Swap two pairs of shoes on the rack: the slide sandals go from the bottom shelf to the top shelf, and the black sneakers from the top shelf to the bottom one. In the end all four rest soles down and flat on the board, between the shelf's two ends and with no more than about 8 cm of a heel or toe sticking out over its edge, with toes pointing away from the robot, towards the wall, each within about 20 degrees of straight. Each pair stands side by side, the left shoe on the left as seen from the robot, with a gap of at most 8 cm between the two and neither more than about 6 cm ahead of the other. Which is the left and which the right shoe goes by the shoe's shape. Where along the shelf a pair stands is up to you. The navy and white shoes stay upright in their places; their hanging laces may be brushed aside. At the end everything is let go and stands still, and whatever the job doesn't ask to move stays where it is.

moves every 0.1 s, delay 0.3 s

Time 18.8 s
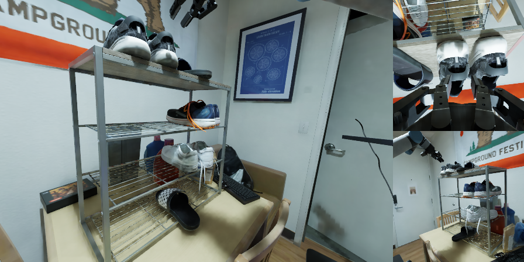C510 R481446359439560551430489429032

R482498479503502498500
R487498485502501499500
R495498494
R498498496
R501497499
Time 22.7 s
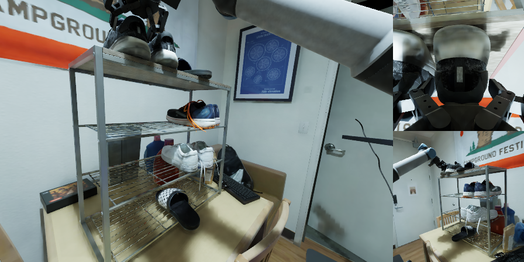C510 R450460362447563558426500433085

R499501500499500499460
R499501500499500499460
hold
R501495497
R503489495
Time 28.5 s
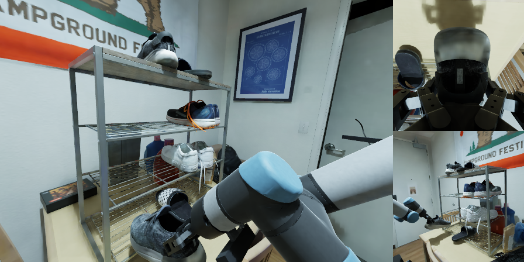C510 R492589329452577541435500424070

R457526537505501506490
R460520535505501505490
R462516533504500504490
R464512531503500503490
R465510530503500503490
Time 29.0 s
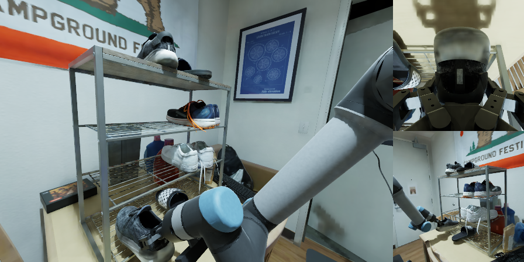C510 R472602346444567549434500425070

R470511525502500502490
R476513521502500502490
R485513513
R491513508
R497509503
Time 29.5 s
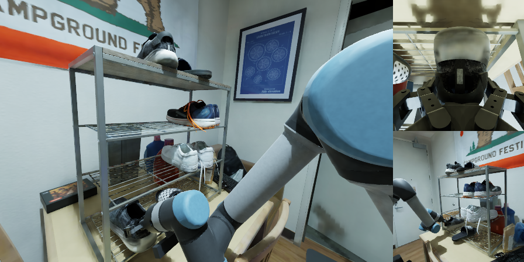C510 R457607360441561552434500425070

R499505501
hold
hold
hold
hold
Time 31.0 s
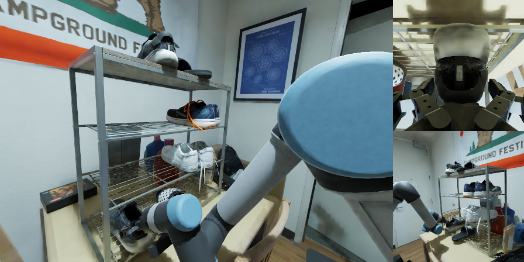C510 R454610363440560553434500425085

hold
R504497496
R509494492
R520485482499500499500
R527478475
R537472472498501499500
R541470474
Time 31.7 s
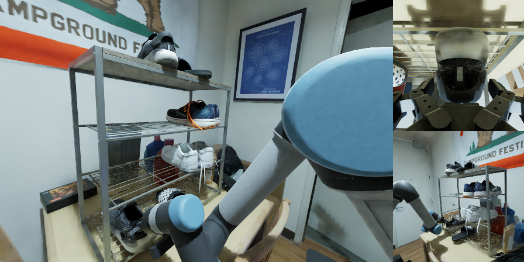C510 R456610361441561553434500425085

R545478500496500503500
R544487526494500505500
R540498552492500507500
R535501558493500507500
R530504558494500507500
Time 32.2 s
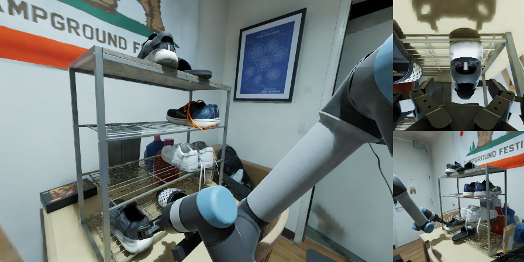C510 R471600352441563551434499425085

R527505553494500506500
R522505542495500505500
R518503535496500504500
R511502523498500503500
R507501516
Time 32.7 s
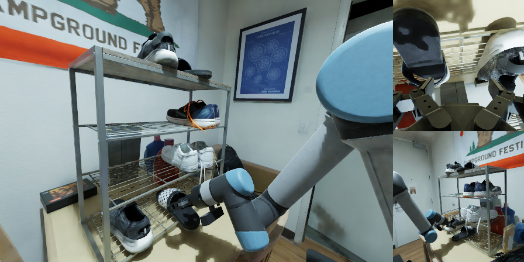C510 R488601378434561544435482426085

R503500507
R501499504
hold
hold
hold
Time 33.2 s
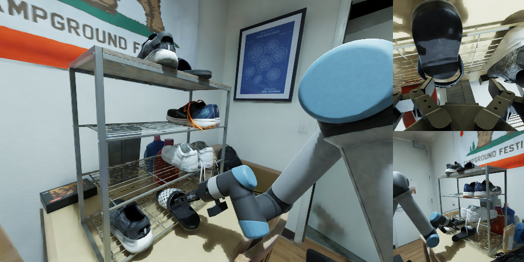C510 R492602386432560542435478427085

hold
R495503503500500500460
R490508506500500500460
R478518513500500500460
R470525517500500501463
R467526518500500500479
R471522516500500500487
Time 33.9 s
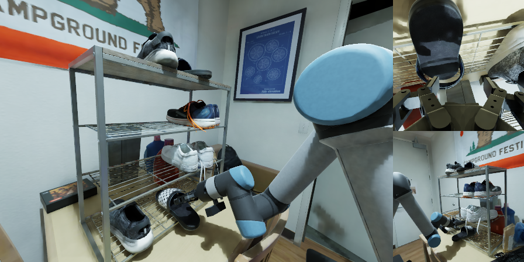C510 R490604388432560542435478427062

R475517513
R478515511
R483511508
R487508506
R493505503
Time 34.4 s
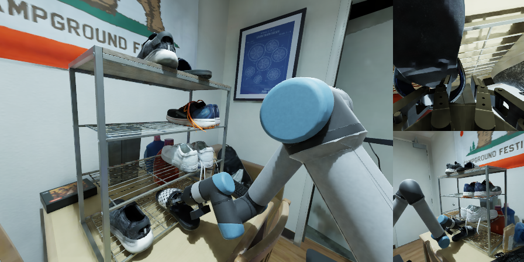C510 R477614396432560542435478427032

R497503500
hold
hold
hold
R499501499499500500468
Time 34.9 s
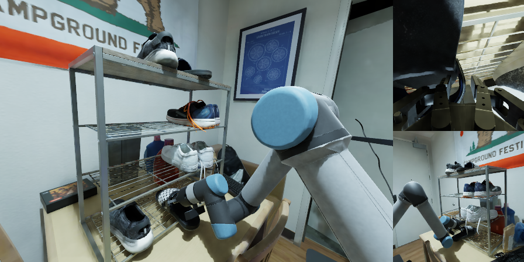C510 R474616398432560542435478427032

R499501499499500500468
R499500500500500500468
R500500500500500500483
R500500500500500500487
R500500500500500500488
R500499500500500500488
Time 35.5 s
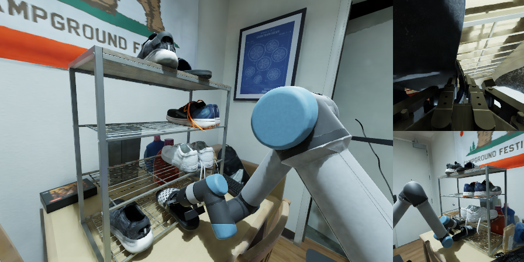C510 R473617398432560542435478427013

hold
R504496496
R508492492
R517484482
R524477475
R533472463499500499490
R536471456498500498490
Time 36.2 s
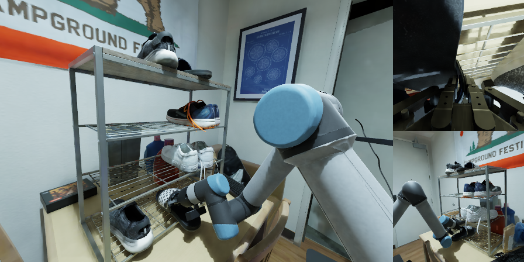C510 R475615396432561542435477427012

R540471447497500496490
R542472444496501495490
R544472441495501494490
R544473441495501494490
R544468443496500495490
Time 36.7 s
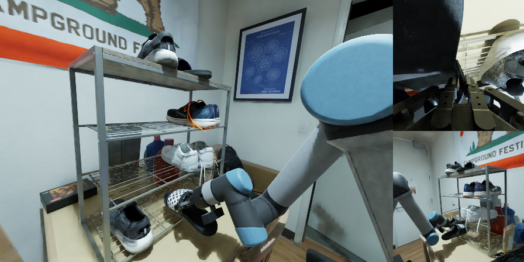C510 R490604377434564539435477428012

R544463446496501495490
R540449460497502496490
R537439472498503497490
R530429494500503499490
R525425506501504501490
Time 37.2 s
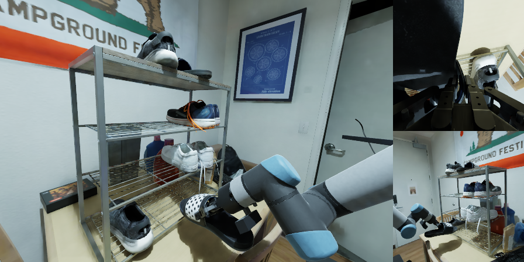C510 R509590351441573535432478431012

R519422518502504502490
R517421519502504502490
R516421521502504501490
R516421521502504501490
R517422521502504502490
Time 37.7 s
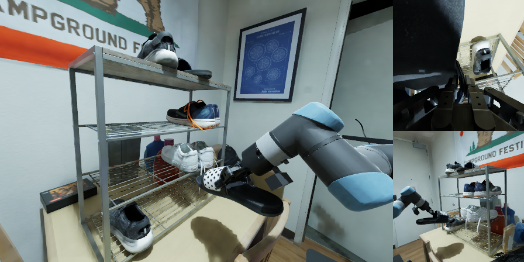C510 R522559350443573538428478435012

R517422521502504502490
R517421520502504502490
R516421520502504501490
R517422520502504501490
R517423521502505501490
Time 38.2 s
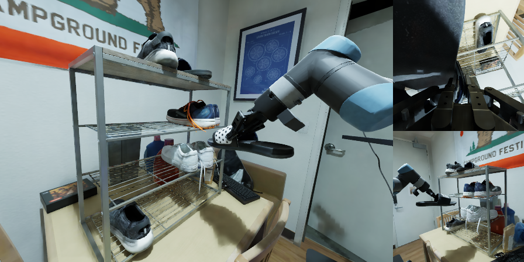C510 R529524359444571543424477439011

R517422521502505502490
R516423521502504502490
R516424521502504502490
R516425521502504501490
R511434525502503501490
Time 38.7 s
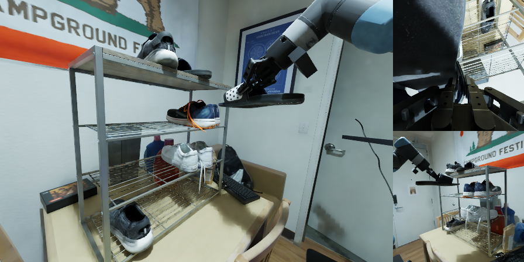C510 R536489368446569548421478444011

R507443529503502502490
R499463532503500502490
R495476532504500503490
R494490524503499502490
R496492516
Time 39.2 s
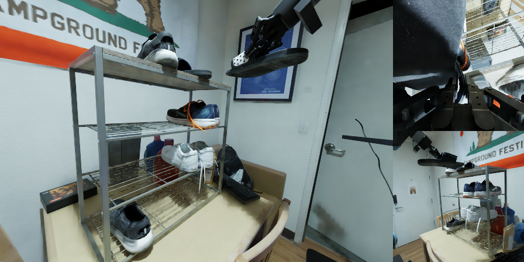C510 R541459379447566553419477446011

R498496506
R499497503
hold
hold
R496500506
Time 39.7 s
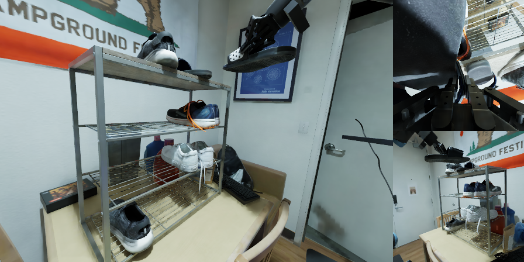C510 R539455388445563555420477445011

R492500512500498500490
R480502528501495500490
R472503540501493501490
R462505554501492501490
R459504558501491501490
R456505562501491501490
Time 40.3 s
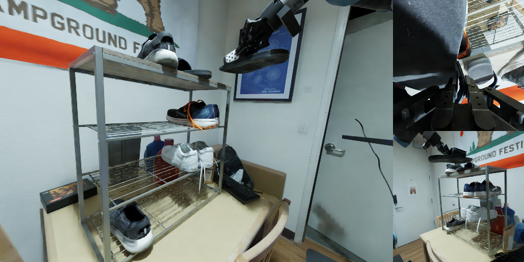C510 R535455394443563553422477442011

R456505562501491501490
R456505561501491501490
R457505559502491500490
R460508549501493500490
R463510540501496500490
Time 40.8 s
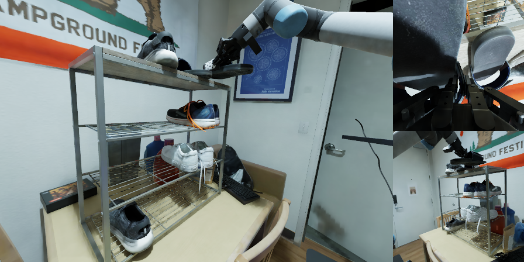C510 R519457418436561546429477433011

R471513527
R476513521
R486512512
R490510508
R496505503
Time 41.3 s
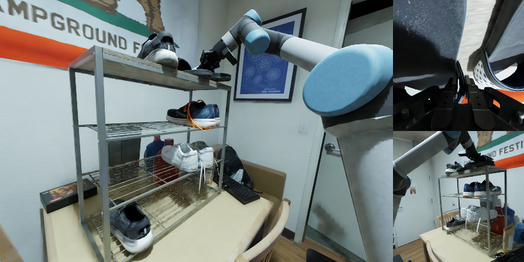C510 R501462441432560541436478427011

R497503501
R499502501
hold
hold
hold
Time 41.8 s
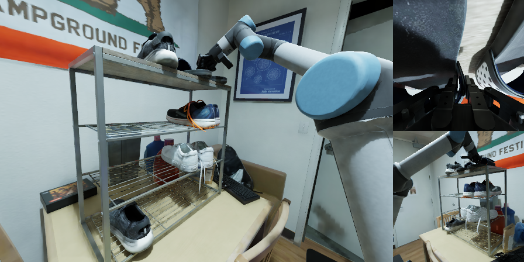C510 R498465443432560542436478426011

R500501500499500500521
R500501500499500500521
R500500500499500500521
R500500500500500500512
hold
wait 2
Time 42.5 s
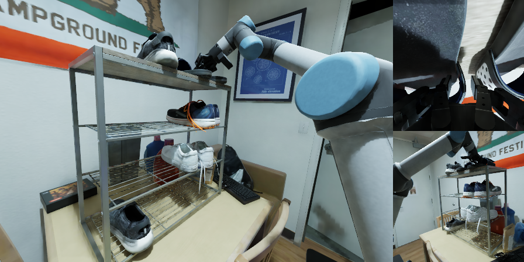C510 R497465443432560541436478427032

hold
R505495497
R509492494
R522482486
R531475480
R538469471501501500500
R537469467
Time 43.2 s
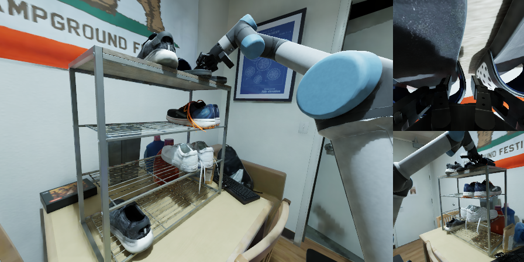C510 R499463442432561541436477427032

R530473454502502499500
R523476445503503498500
R512482434504504497500
R506485431504504497500
R494489429504504497500
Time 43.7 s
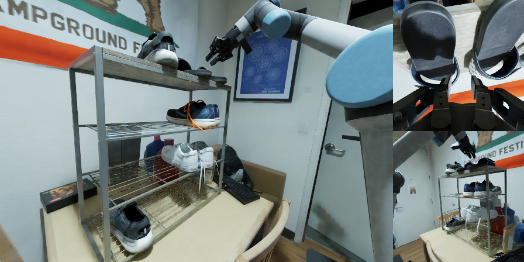C510 R514451427433560543435479427032

R487491430505505497500
R473495435505505497500
R465498439505505496500
R456500444505504496500
R453501445505504496500
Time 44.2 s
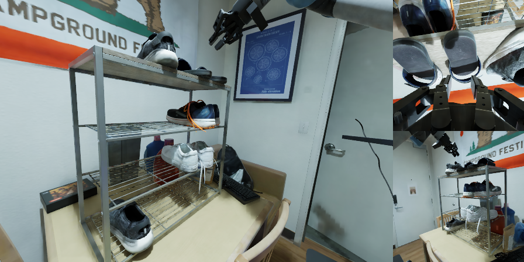C510 R513445397439560552429487431032

R455502451504504497500
R458502455504504497500
R467501465503503498500
R472501470503503498500
R482501482
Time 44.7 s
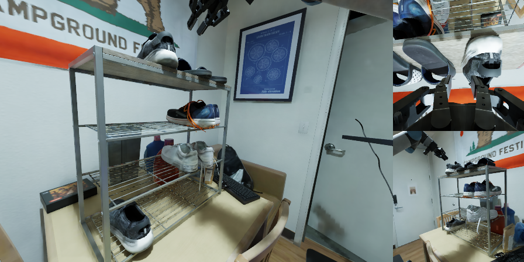C510 R494445372447560560424496436032

R487501487
R494500495
R497500497
hold
hold
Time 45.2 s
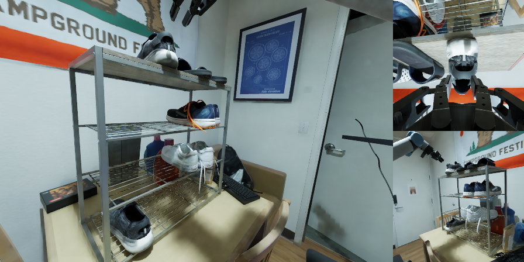C510 R484446362450559563421500438032

hold
R495505505500500499540
R491509510499500499540
R482518522498500498540
R476524530497500498540
R474525532497500498527
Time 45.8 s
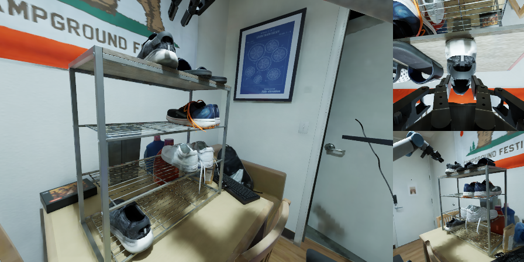C510 R482447362450559563421500438039

R477521528498500499514
R482515523
R484513522
R488509517
R490507514
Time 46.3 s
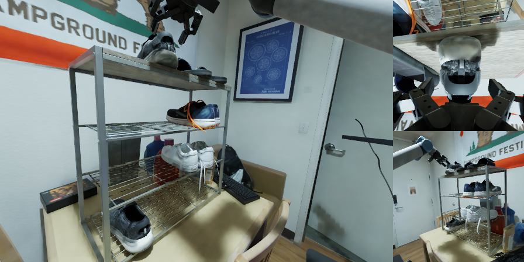C510 R473456374452563561422500438085

R495503507
R497501504
hold
hold
hold
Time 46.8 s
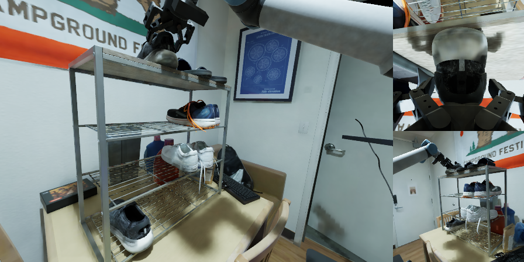C510 R468460380452563561421500438085

R500500502500500500460
R500500502500500500460
R500500501500500500460
R500501500500500499460
R500501500500500499460
R500501501500500500460
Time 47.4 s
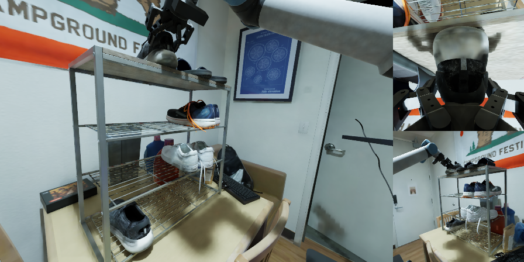C510 R468459380452563561421500438072

hold
R502495498
R504489494
R514483482499499499490
R522480470
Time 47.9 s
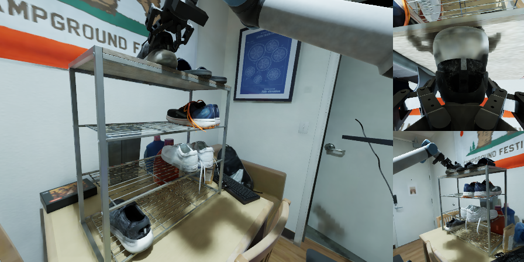C510 R468459380452563561422500438071

R537482453498498498490
R545486444498497498490
R551489438497496497490
R551489438498496498490
R551489438498496498490
